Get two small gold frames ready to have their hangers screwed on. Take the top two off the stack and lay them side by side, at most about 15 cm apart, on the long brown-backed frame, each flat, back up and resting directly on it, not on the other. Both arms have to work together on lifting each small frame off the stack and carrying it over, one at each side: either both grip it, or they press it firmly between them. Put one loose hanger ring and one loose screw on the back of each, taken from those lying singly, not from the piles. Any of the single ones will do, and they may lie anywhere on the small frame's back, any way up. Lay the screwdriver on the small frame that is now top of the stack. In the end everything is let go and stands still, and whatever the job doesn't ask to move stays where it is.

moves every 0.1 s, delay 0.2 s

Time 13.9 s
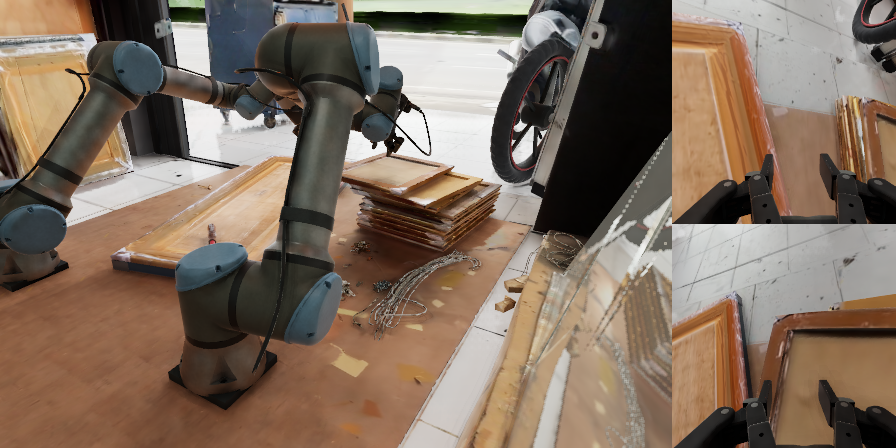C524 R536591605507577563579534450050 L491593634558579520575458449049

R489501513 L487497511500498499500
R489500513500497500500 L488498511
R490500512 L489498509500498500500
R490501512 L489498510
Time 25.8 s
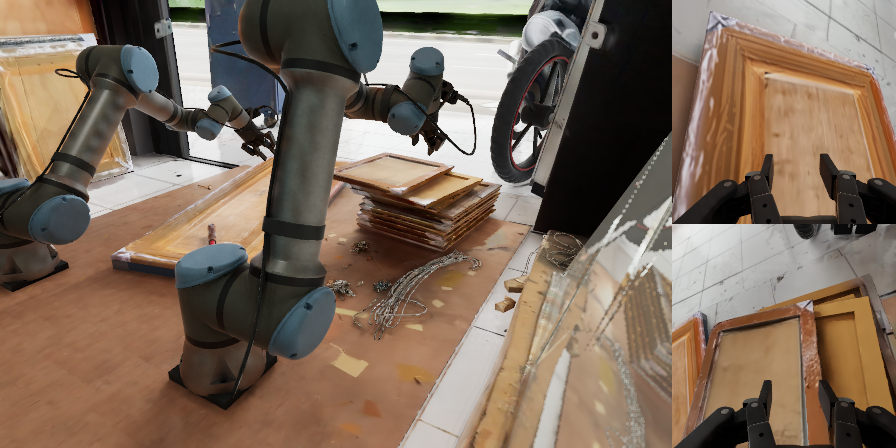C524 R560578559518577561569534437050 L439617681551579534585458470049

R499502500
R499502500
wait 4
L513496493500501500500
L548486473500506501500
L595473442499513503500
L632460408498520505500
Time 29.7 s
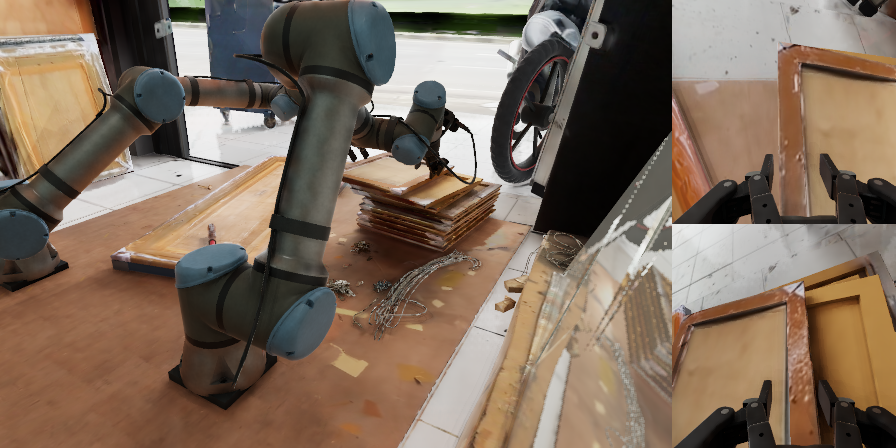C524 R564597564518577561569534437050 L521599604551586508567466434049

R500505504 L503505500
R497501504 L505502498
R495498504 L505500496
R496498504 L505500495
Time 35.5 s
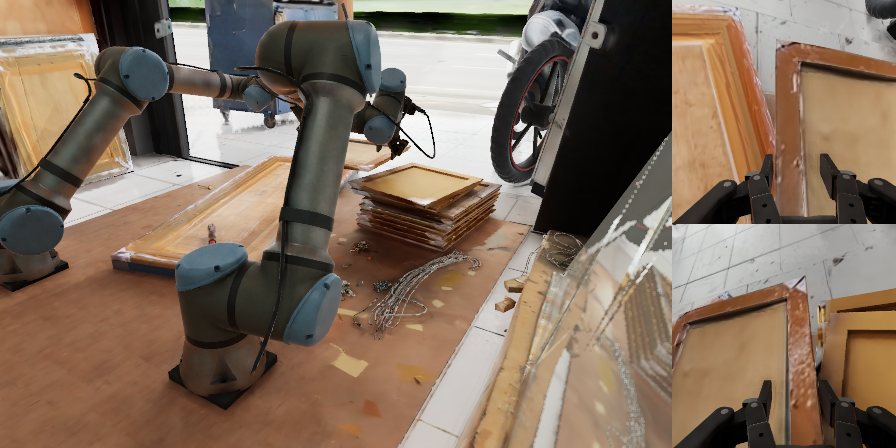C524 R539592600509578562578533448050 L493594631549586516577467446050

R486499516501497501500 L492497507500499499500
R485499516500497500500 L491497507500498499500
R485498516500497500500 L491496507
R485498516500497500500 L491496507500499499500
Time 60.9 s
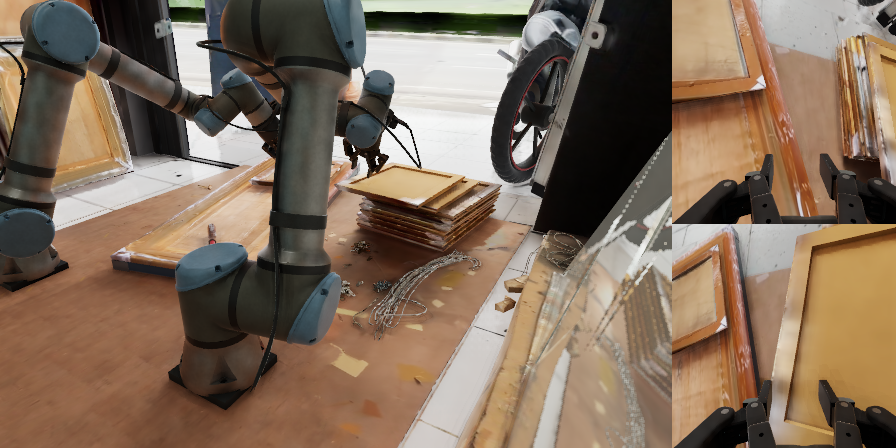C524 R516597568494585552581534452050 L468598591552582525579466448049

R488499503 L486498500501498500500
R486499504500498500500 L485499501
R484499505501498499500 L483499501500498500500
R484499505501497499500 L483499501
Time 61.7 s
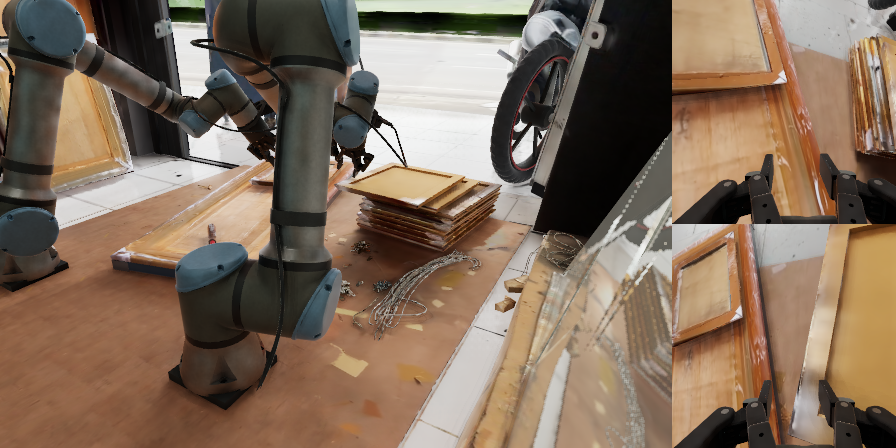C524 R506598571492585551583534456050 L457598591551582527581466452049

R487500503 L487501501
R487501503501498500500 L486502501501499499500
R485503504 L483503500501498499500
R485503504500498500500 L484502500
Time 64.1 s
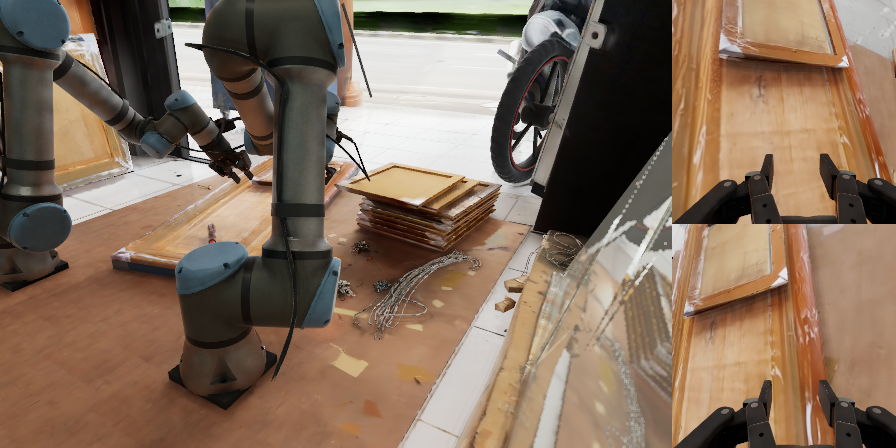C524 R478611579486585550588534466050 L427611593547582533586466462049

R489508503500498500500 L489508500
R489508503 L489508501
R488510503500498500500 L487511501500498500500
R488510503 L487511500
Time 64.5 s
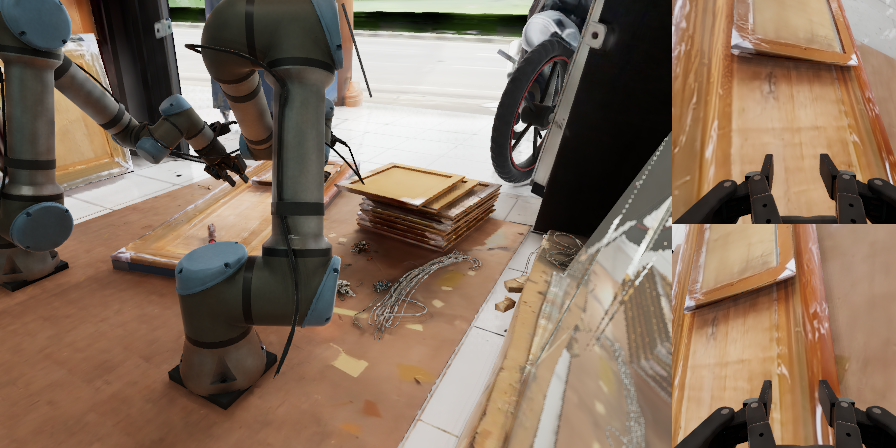C524 R474614580485585550588534468050 L423614593547581535587466463049

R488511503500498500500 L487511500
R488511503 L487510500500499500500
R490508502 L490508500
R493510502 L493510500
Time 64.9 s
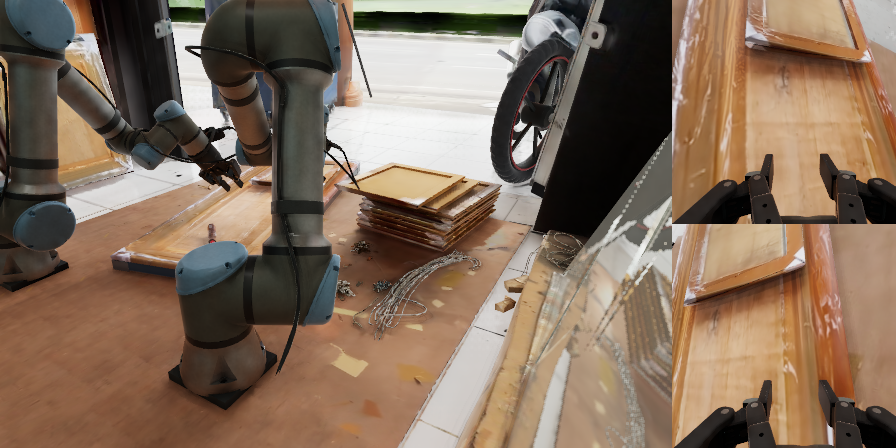C524 R470618581484585550589534469050 L418618594546581535587466465049

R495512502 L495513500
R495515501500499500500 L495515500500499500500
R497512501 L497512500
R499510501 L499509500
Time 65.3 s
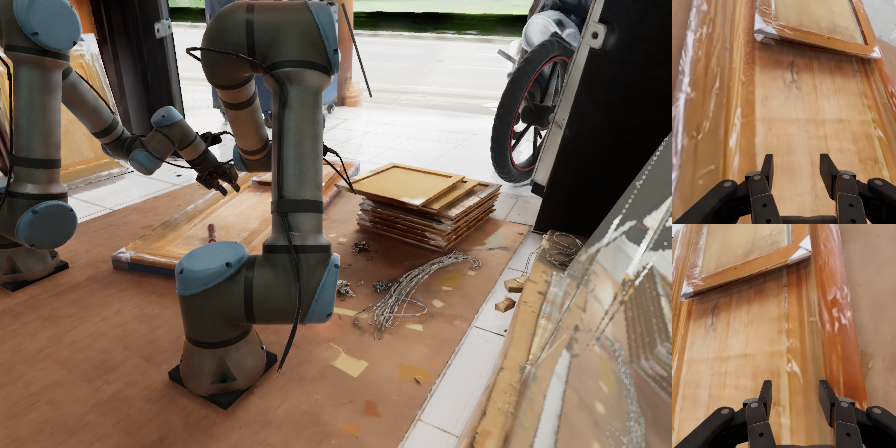C524 R467622581484585550589534470050 L416622594546581536587466465049

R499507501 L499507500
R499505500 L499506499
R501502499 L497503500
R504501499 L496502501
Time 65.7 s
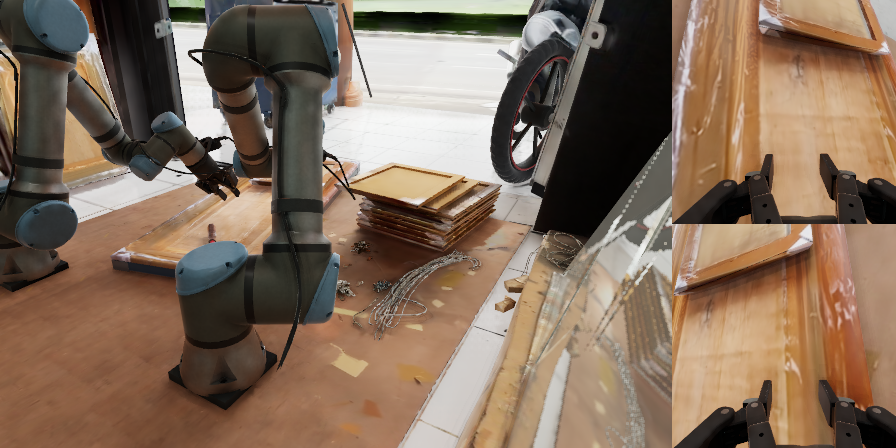C524 R467625582483585549589534471050 L415626594546581536588466466049

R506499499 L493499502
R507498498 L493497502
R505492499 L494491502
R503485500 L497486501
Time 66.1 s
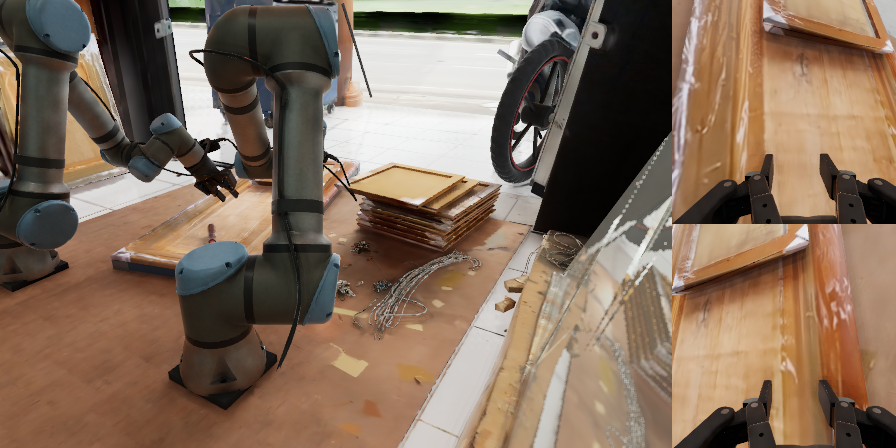C524 R469626581483585549589534471050 L413626594546582536588466466049

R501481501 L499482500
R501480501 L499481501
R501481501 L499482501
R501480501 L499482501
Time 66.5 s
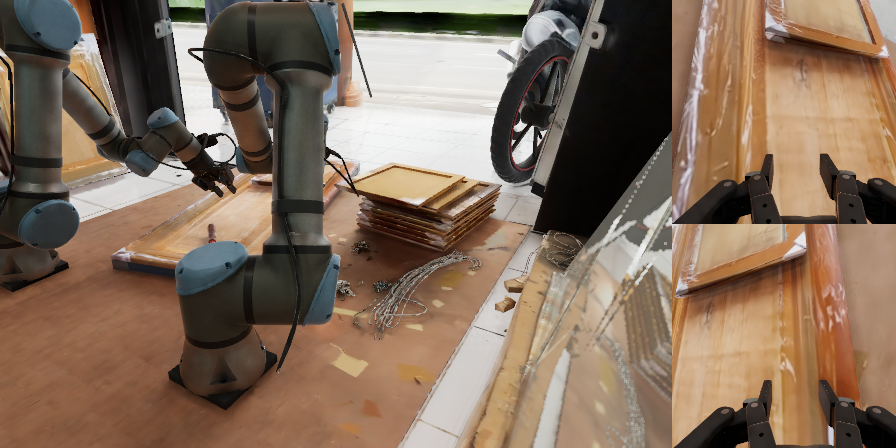C524 R469621581483586549589534471050 L413621594545582536588466466049

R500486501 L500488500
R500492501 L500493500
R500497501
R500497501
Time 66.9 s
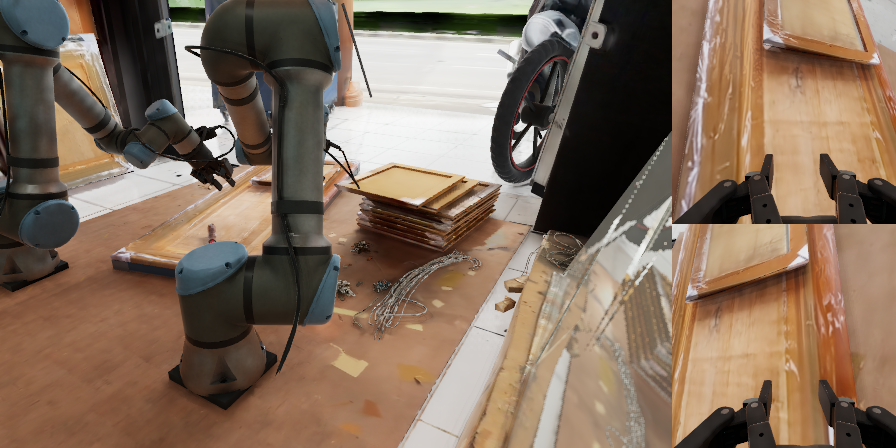C524 R470617580483586549589534471050 L412617595546582536588466466049

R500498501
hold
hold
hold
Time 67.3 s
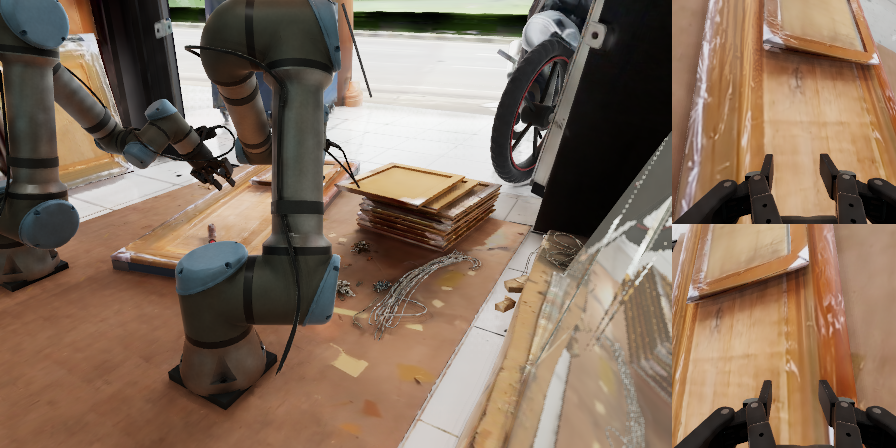C524 R470617581483585549589534471050 L412617595546582536588466466049

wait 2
R503480501500502500500
R509443500500506499500
R511427499500508499500
R508452498500506500500
R502486499
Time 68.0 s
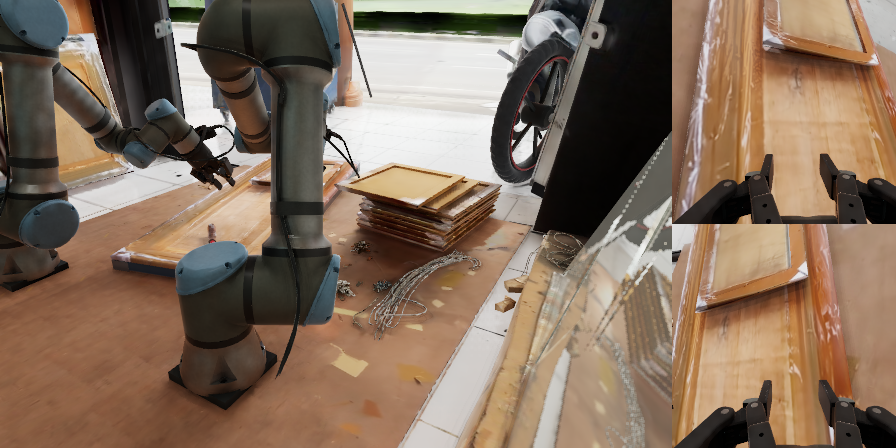C524 R472601581487585550588534466050 L412617595546581536588466466049

hold
hold
hold
hold
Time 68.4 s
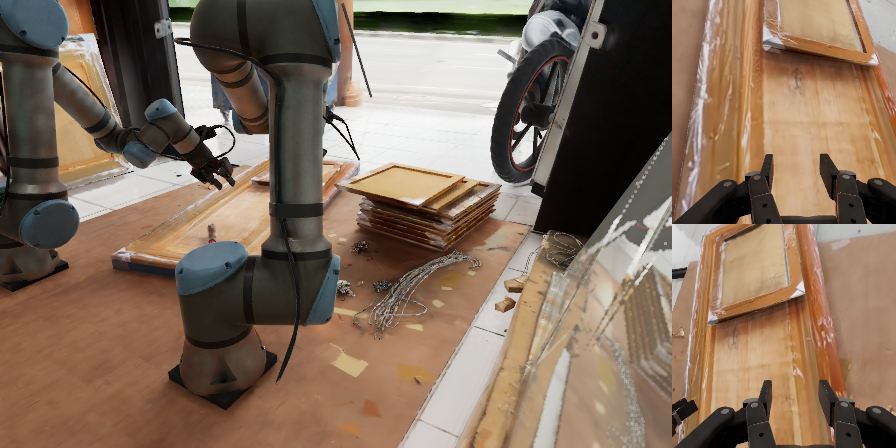C524 R473597580487585551587534464050 L412617595546581536588466466049

hold
R511501499
R541499497499503500500
R583497493499507499500
R620494483500511499500
R644493469500513500500
R654492453500514500500
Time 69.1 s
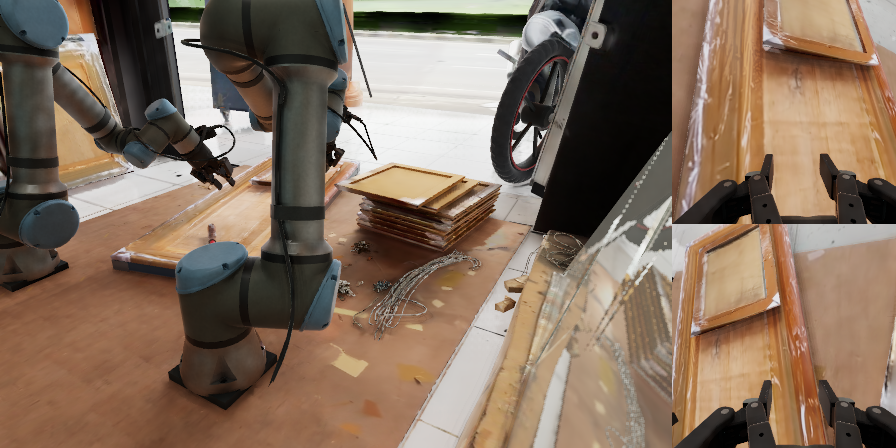C524 R492596578491586550585533459050 L412617595546581536588466466049

R599495466500509500500
R591495459500508500500
R590495453501508500500
R606493440501510500500
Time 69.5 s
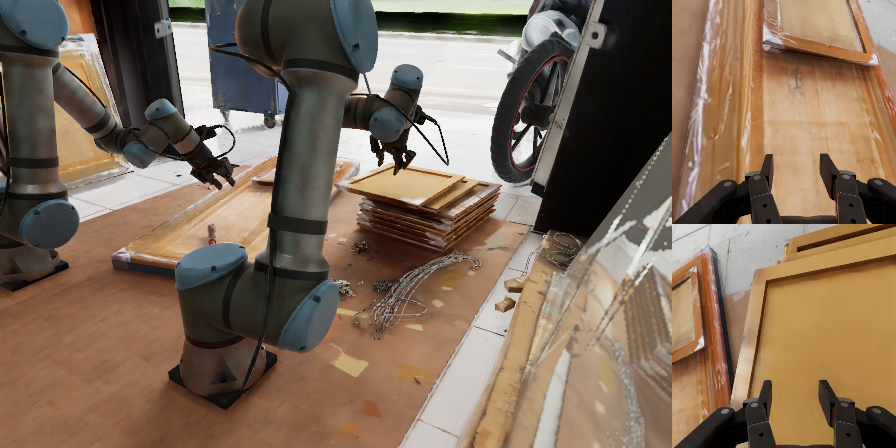C524 R538594563498586551578534447050 L412617595546581536588466466049

R565496458501506500500
R528498481
R507500496
hold
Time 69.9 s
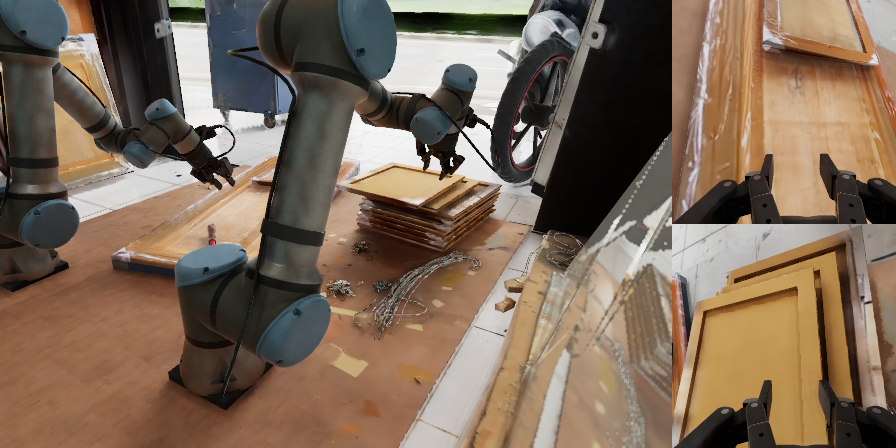C524 R567592545503585552572534440050 L412617595546581536588466466049

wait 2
L503500502
L511498506500501500500
L523495511499503500500
L536492516499504500500
L549489519499505501500
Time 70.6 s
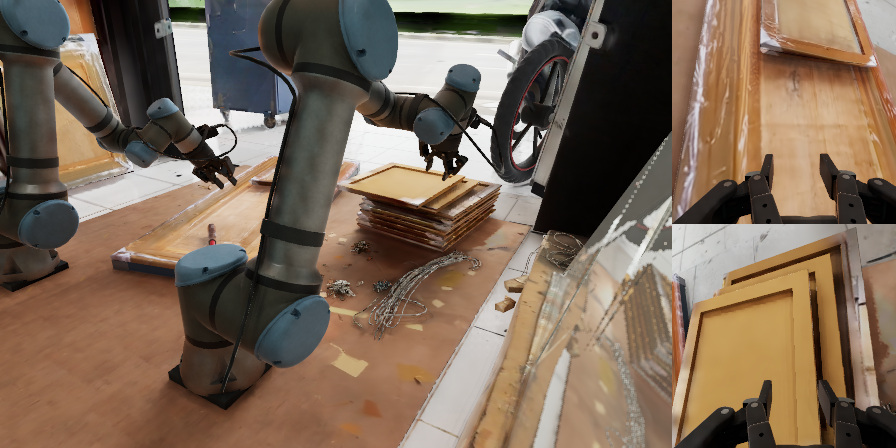C524 R567592545503585552572534440050 L416616597546581535587466465049

L560487520499506501500
L569485520498507501500
L576484517498508500500
L583482512498508500500
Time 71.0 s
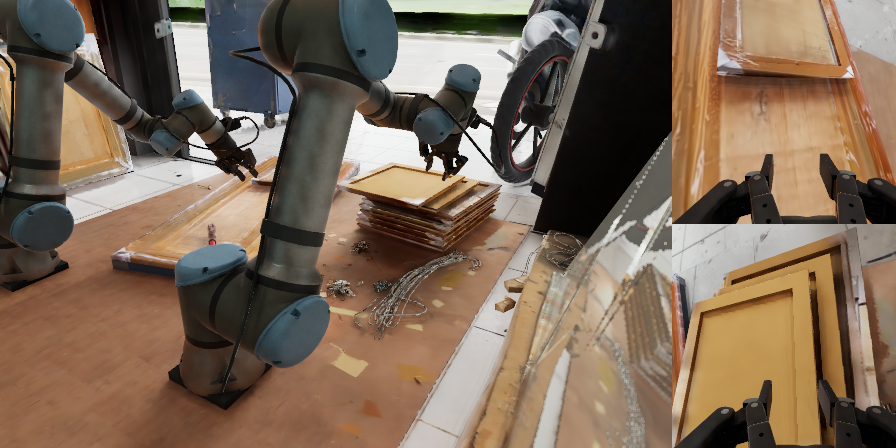C524 R567592545503585552572534440050 L433611602547582532585466460049

L587482505498509501500
L589482498498509501500
L589483491498509501500
L587484484498508501500
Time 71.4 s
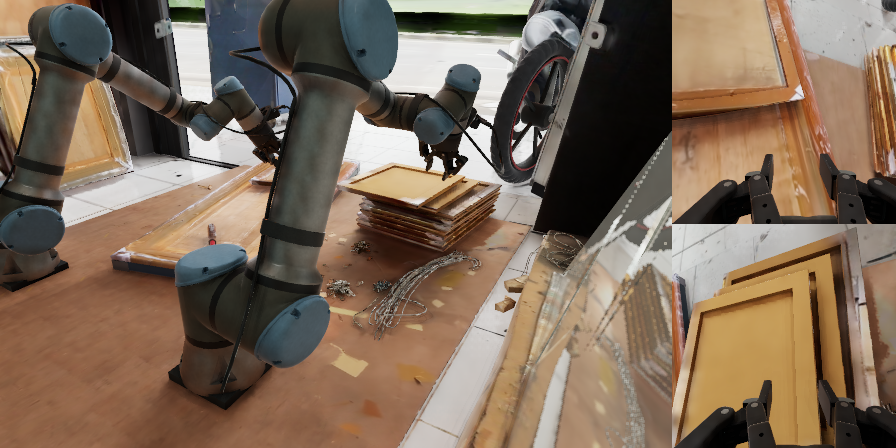C524 R567592545503585552572534440050 L468603605550583523580466451049

L582485478498508502500
L575486473499508502500
L568488470499508501500
L559490469499507501500
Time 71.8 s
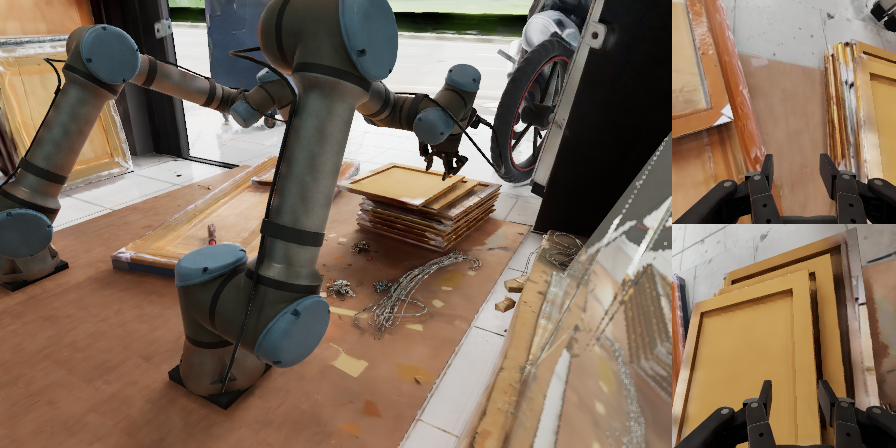C524 R567592545503585552572534440050 L495597599551584517576466444049

L550493470499506501500
L539495473499505501500
L528497479499503500500
L517499487
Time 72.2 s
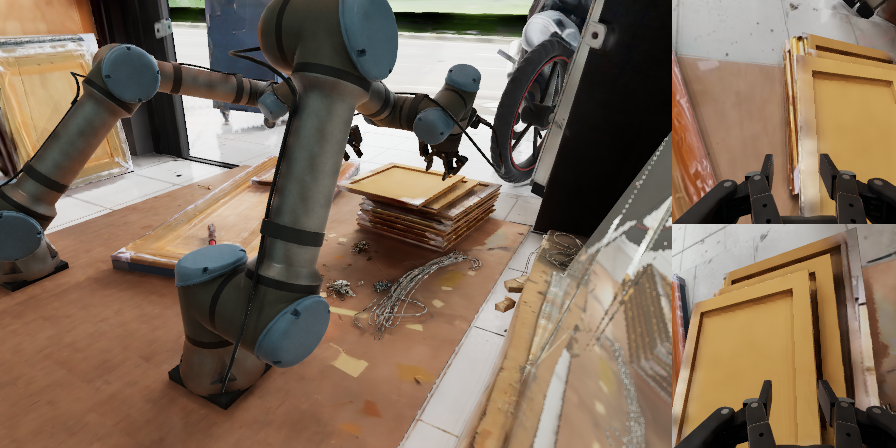C524 R567592545503585552572534440050 L516593587551585512571466438049

L508501493
L502502498
L500503500
L500503500
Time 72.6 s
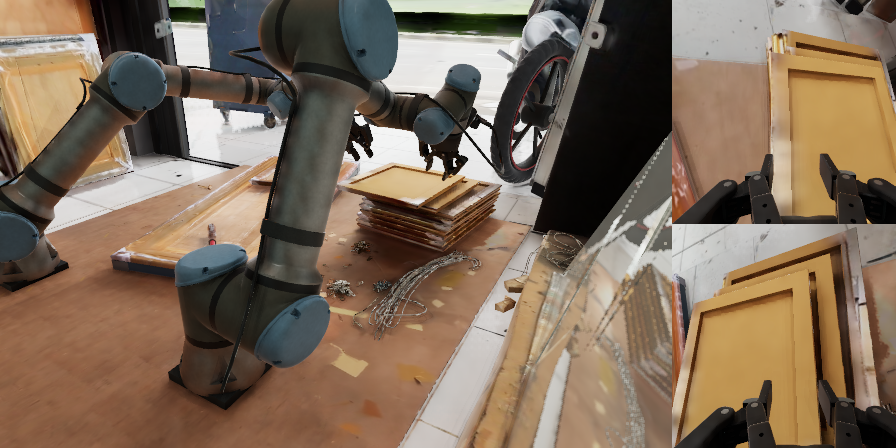C524 R567592545503585552572534440050 L522592582552585511569466437049

L500502500
L500502500
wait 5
R502505502 L502505503
R505509505 L504510505
R507512508 L506513507
R507512509 L506512508
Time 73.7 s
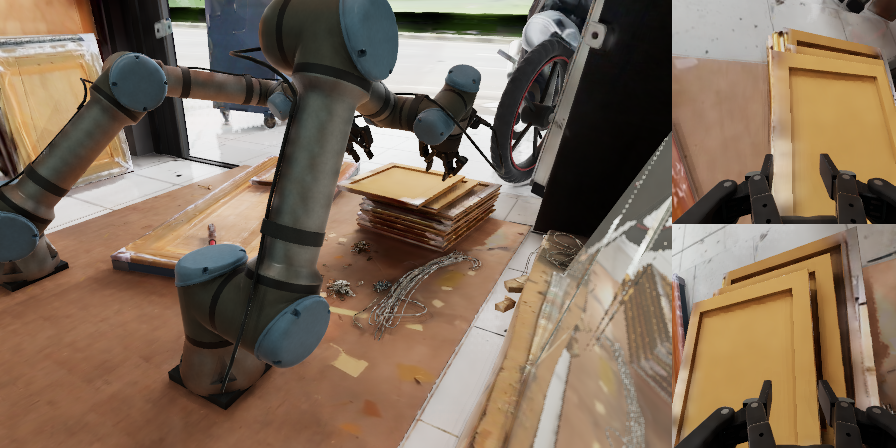C524 R567593546503585552572534440050 L522593583551585510570466437049

R505509506 L505509507
R505510505 L505509506
R505511506 L505510506
R506513507 L506513507
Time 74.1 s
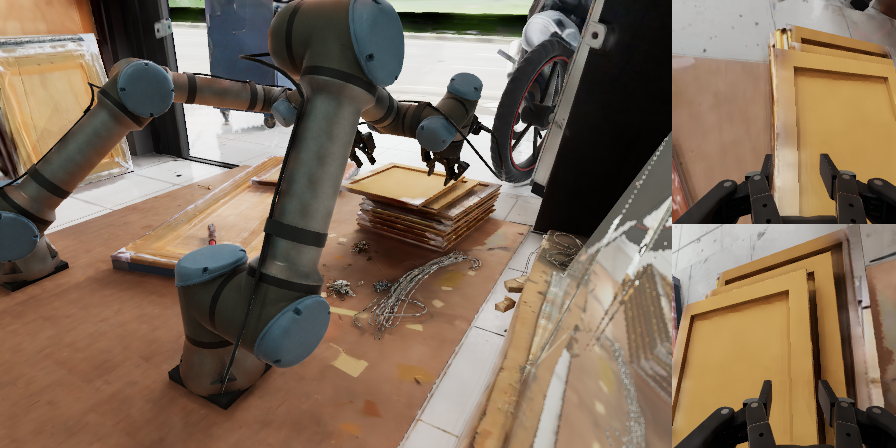C524 R570597549503585552572534440050 L524598585551585510570466437049

R504511506500499500500 L504511506
R503510504 L503509504
R502509503 L502507503
R502508502 L502507503
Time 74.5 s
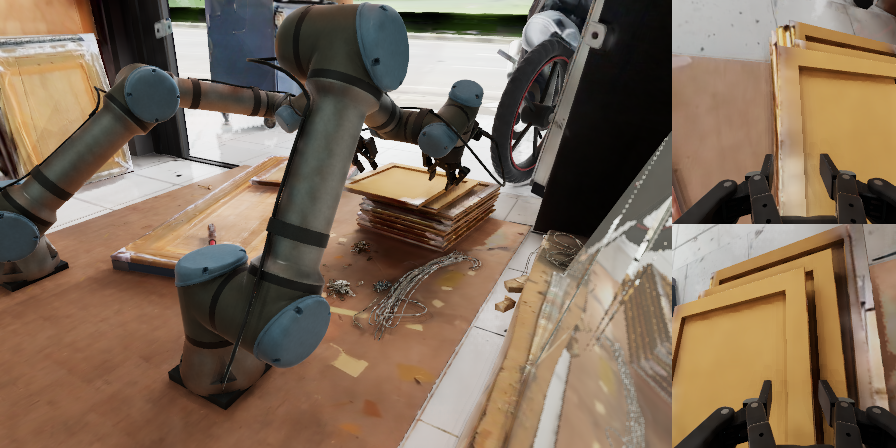C524 R571602551502585552573534441050 L526603587551585510570466437049

R499504503 L504503501
R496502504 L505501499
R495500504 L506499497
R496500503 L505499496
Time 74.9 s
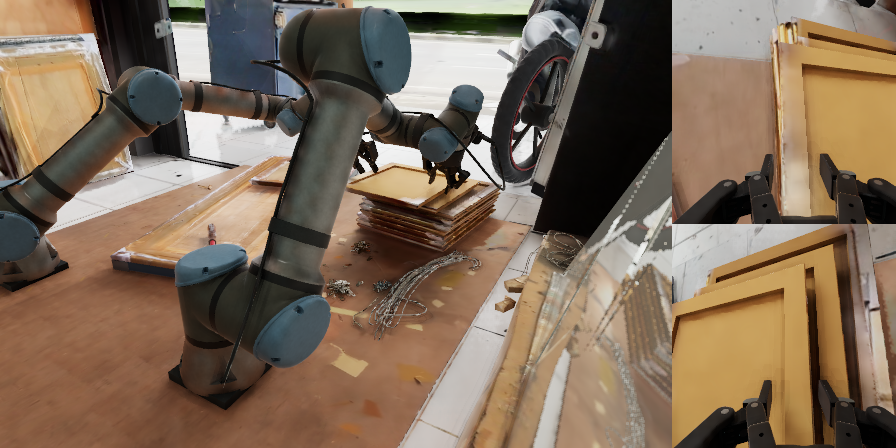C524 R571604552502585552573534441050 L527605587551585510570466437049

R497500502 L504499497
R496500502 L503499497
R496500502 L504499496
R495500502 L504499495
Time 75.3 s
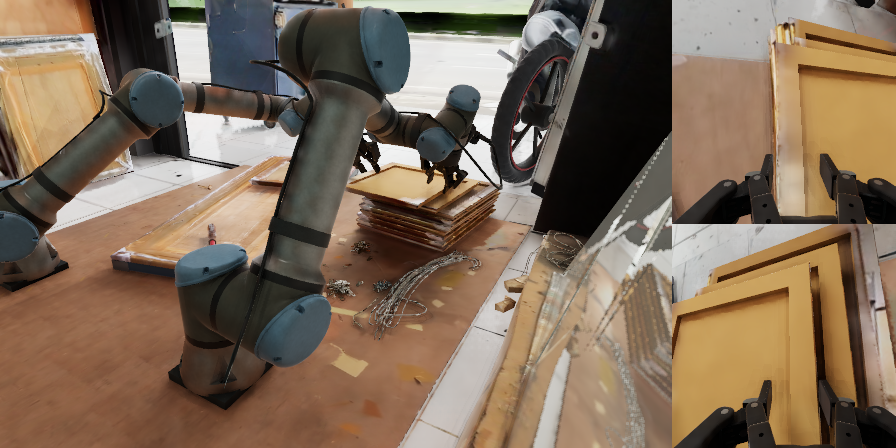C524 R571604553503585552573534440050 L528605587551585511570466437050

R495499502 L504498495
R495497502 L503497494
R495494502 L503494494
R496491503 L503490494
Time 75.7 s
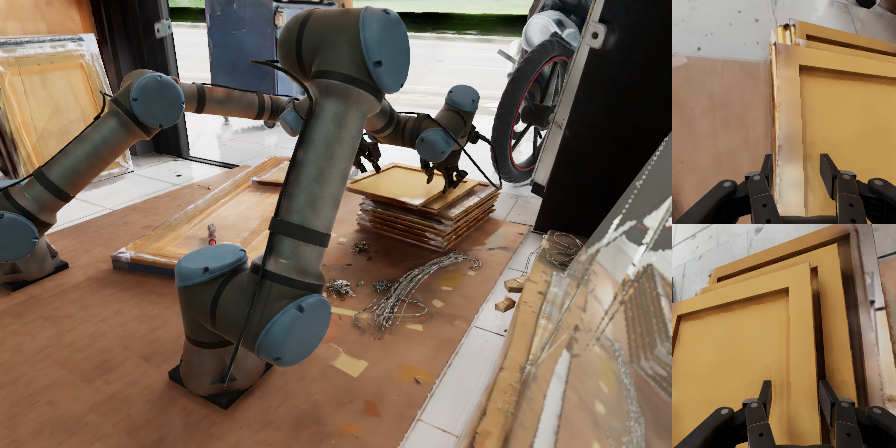C524 R570604553503585552573534440050 L528605587551585511570466437050

R496485503 L503484494
R496482504 L504479494
R496481503 L504478494
R496487503 L504484495
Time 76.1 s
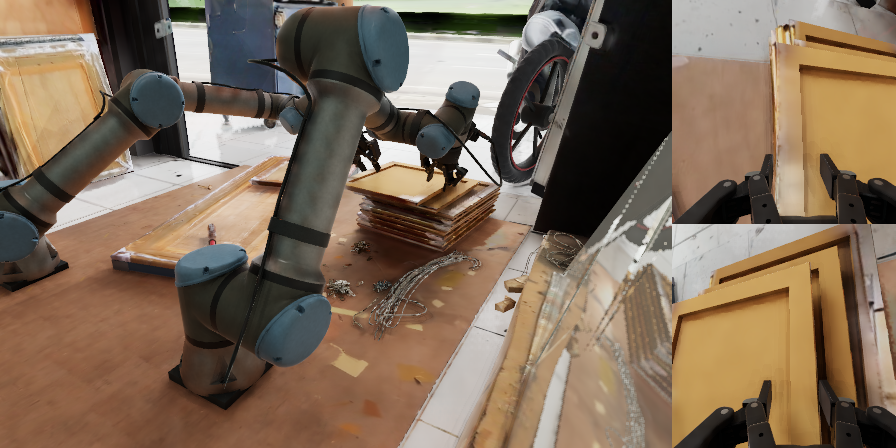C524 R570601552503586551573534440050 L528602587550586511570466437050

R496493503 L503490494
R496496503 L503493494
R496497503 L503494494
R496497503 L503494494
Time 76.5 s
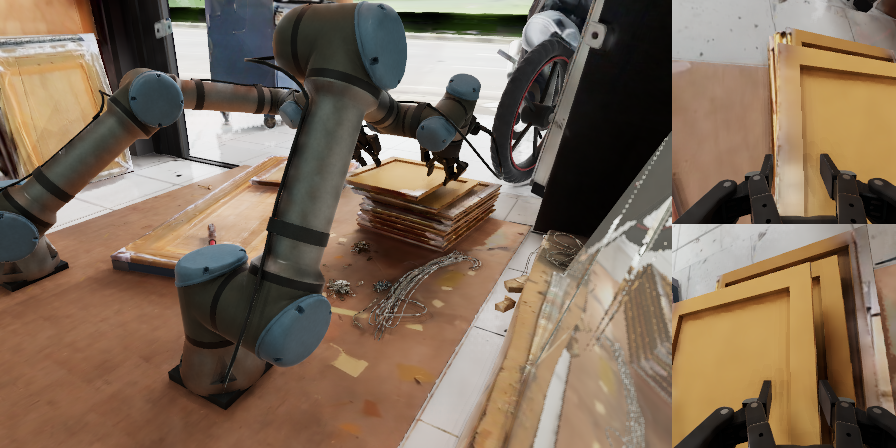C524 R570598552503586551573534440050 L528600587551586511570466438050

R496497503 L503494494
R496497503 L503494494
R496497503 L504494494
R496497503 L504494494
R496497503 L504494494
R496497503 L503495494
R496497503 L503495494
R496497503 L503495494
R491497504 L497495494
R485497506501498500500 L491495495500500499500
R481497507 L487494496500499499500
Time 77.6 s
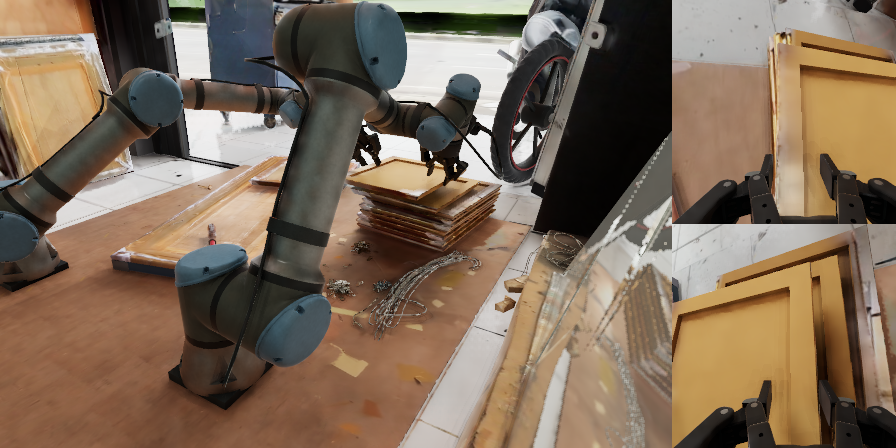C524 R570598553503586551573534440050 L528599587551586511570466438050

R480498507 L487493497
R480498506500498501500 L487493496500499499500
R480498506500497501500 L487494496
R484497505 L491494496
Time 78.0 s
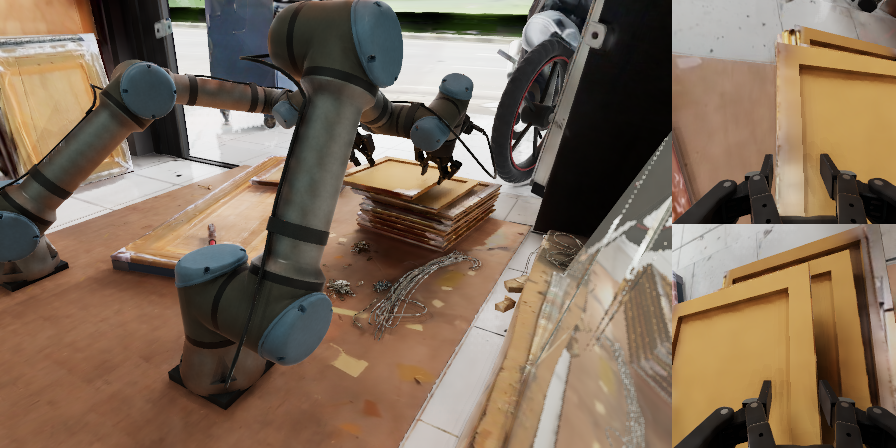C524 R566598554503586552573533441050 L522599587550586512572467439050

R483497506 L491494497500499499500
R483497506501498500500 L490493497
R480498507 L487494497
R480498506501497500500 L487494496500500499500
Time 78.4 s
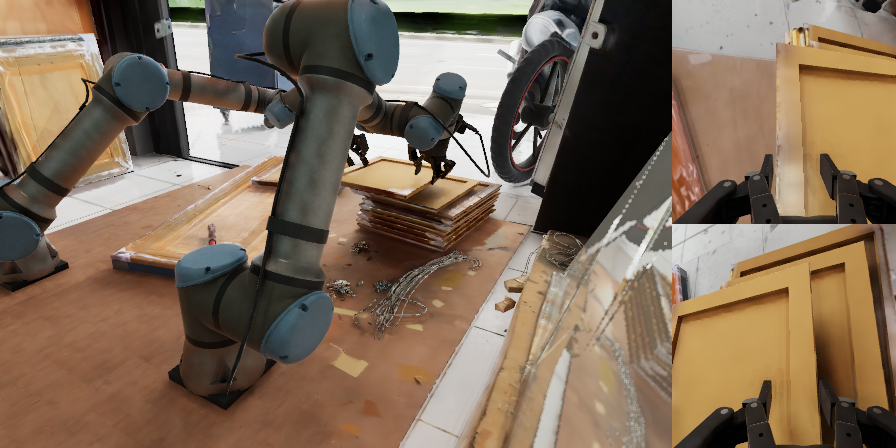C524 R561598555501586551574533442050 L518599588550586513573467440050

R480498506 L487494496500499499500
R480497506501497501500 L487494496
R479497507 L486494497500499498500
R480497506501497501500 L487494497
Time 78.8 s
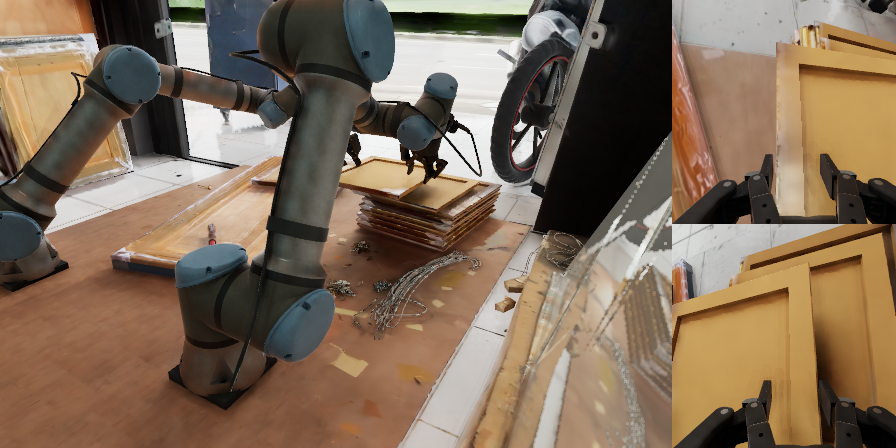C524 R555598556501586551576533444050 L511599588549586514574467442050

R485498505 L493494496
R485498505 L493494496499500499500
R483498505 L491494497
R480497506500498500500 L487494497500499499500
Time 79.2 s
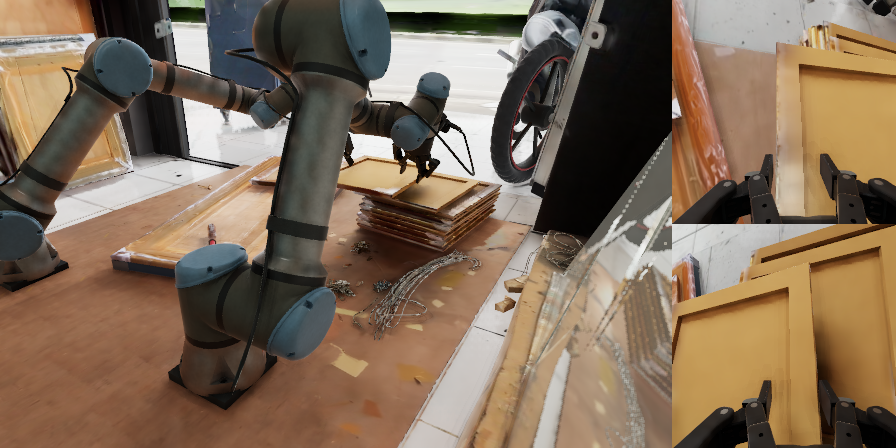C524 R551598558499586552577534445050 L506599588549586515575467442050

R480497506500497500500 L487494497
R480497506501497501500 L487494497500499498500
R479498506501497501500 L487494497500499499500
R480498506 L487494497
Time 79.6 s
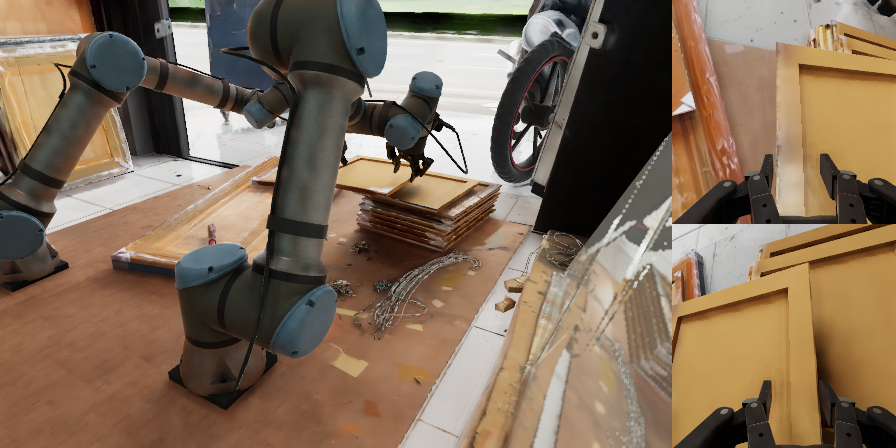C524 R546598559499586551578533447050 L500599589549586516576467444050

R480498506 L487494497500499499500
R485498505 L493494497
R485497504501498500500 L493494497
R484497505501497501500 L491495497500500498500
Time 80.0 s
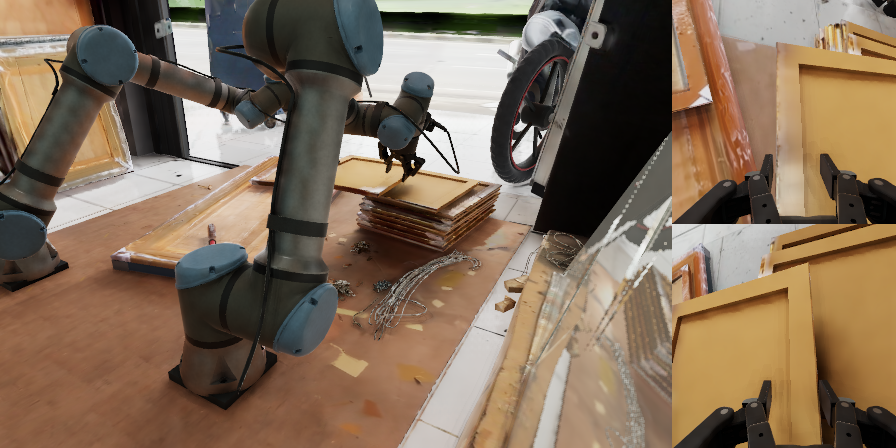C524 R541598560498586552578533448050 L495599589548586517577467446050

R479498506501497501500 L486495497
R480498506500497501500 L487494497500499499500
R480498505 L487494497
R480497505 L487494497500499499500
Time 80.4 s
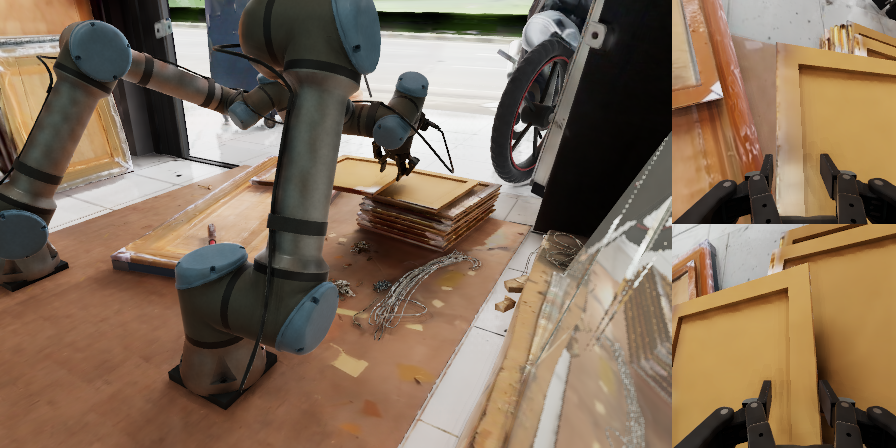C524 R537598561497586552579534449050 L490599590549586517578467446050

R479498505501498500500 L487495498
R480497506 L487495498500499498500
R485498504 L493495497
R485497504501498501500 L493495497
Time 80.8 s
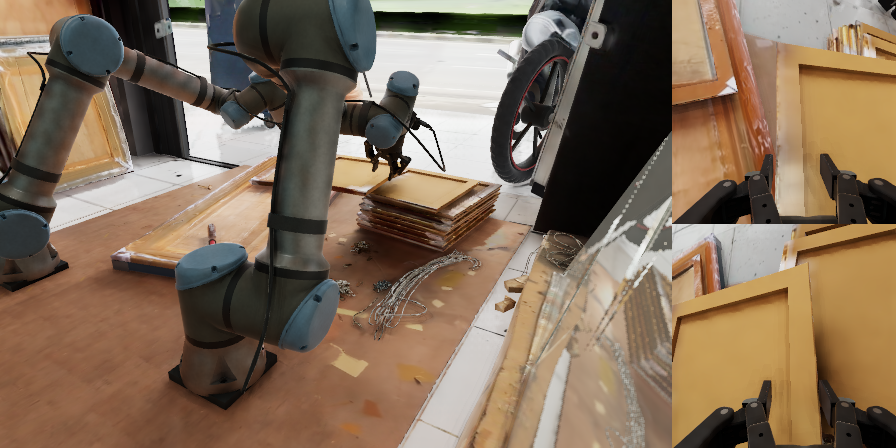C524 R531598563496586551581533451050 L484599590548586518579467448050

R484498504 L492494497500499499500
R480498506500497501500 L487494498
R479498506 L487494498
R479498505500497501500 L487495498500499499500
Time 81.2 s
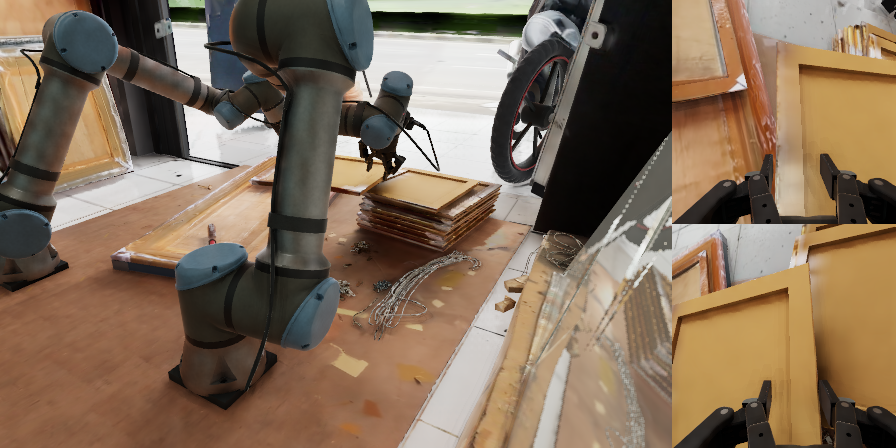C524 R528598564495586552581533452050 L480599591548586519580467449050

R480497505 L487495497
R480497505501497501500 L487495497
R479497506 L486495498500499498500
R485497504 L493495497
